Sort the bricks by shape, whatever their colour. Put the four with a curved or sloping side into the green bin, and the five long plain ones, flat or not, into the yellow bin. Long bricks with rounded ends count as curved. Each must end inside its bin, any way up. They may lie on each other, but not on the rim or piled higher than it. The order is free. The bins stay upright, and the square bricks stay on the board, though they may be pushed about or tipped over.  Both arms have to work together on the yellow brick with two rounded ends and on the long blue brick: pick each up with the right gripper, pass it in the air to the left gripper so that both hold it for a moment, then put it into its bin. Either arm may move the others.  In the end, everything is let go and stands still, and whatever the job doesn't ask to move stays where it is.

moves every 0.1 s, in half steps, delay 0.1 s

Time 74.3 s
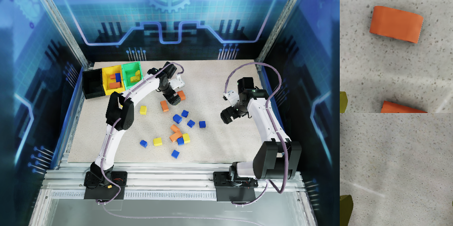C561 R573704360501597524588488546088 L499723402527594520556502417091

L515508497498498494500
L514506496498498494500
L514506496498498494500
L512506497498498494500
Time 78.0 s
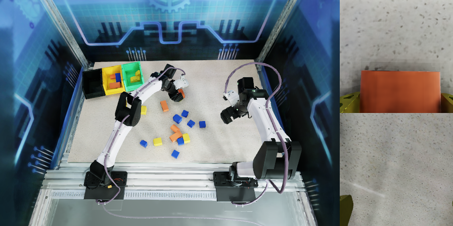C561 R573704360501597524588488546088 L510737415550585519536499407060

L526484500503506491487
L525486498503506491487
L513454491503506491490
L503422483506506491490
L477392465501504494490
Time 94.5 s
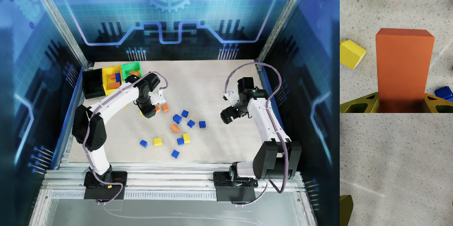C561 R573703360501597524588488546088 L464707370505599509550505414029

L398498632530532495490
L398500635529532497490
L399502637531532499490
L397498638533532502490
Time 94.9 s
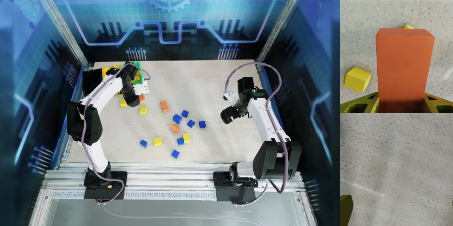C561 R573703360501597524588488546088 L444709388504598517543514411029

L394494637533530507490
L394492640533530510490
L391494640532528512490
L389494636529526514490
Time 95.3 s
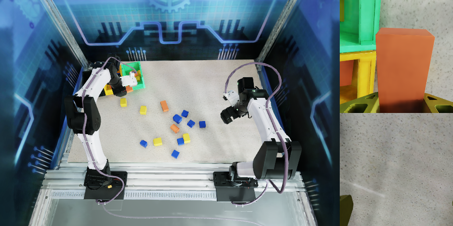C561 R573703360501597524588488546088 L426710407501596527534525409030

L385494634525522517490
L401492618522518514490
L414494595517516511490
L444496556509512506490
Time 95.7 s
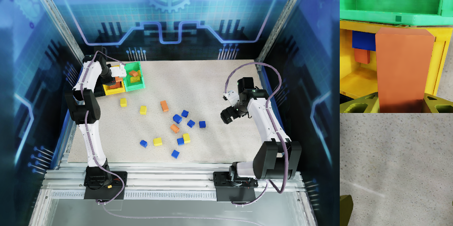C561 R573703360501597524588488546088 L409710426497593538526537411030

L462498533502510503490
L480500513501508502490
L490500507500506500490
L492502503
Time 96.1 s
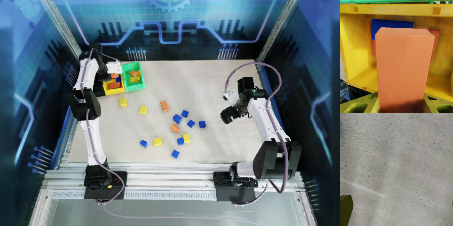C561 R573703360501597524588488546088 L406710429496592538523538410030

L492500506
L491498508
L491500508
L492500510
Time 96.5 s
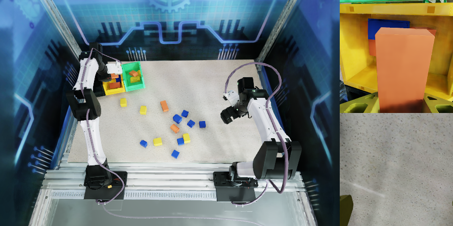C561 R573703360501597524588488546088 L406710429496593537523537410030

L492500510
L492500510
L492500510506502498490
L492500510
L492500510
L492500510
L491500511
L491500511
L492500510
L492500510
L492500510
L493500512506502498490
L492500510506502498490
L492500510506502498490
L492500510
L493498512506502498490
L493498512506502498490
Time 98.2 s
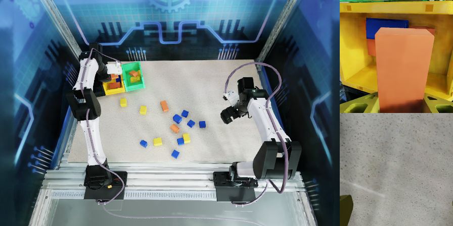C561 R573703360501597524588488546088 L405710429496593537522537410030

L495496511
L498498508
L498498508
L498498508
L498498508
L498498508
L499508520507502496490
L498516533509504496490
L496544548511504495490
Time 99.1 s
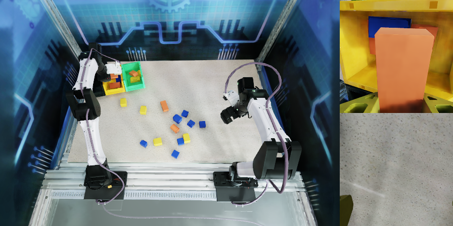C561 R573703360501597524588488546088 L405710430496592538522538410030

L494568559513504494490
L494570557510504493490
L496558548510504493490
L498532537508504494490
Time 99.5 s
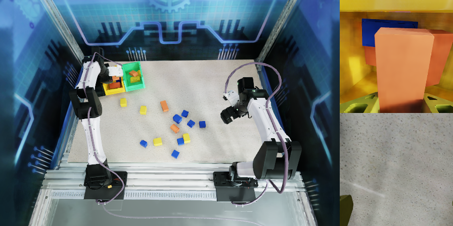C561 R573703360501597524588488546088 L403724434496593537522537410030

L500510533511504495490
L501494531511504495514
L502490525511504495512
L503490522509504496509
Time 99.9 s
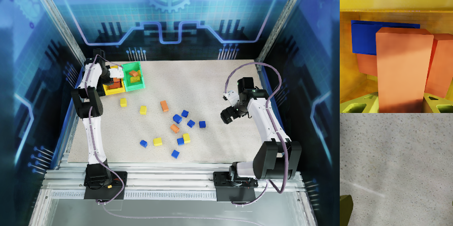C561 R573703360501597524588488546088 L403725436497592538522538410041

L502494518508502494500
L505456504507502496500
L508420487507502496500
L520384472507502496500
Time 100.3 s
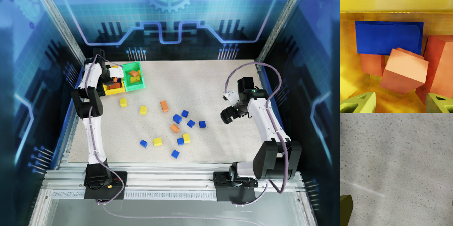C561 R573703360501597524588488546088 L403725436497593538522537410041

L529350461508502494500
L557340448514502496500
L582354436517500496500
L619398412509494489500
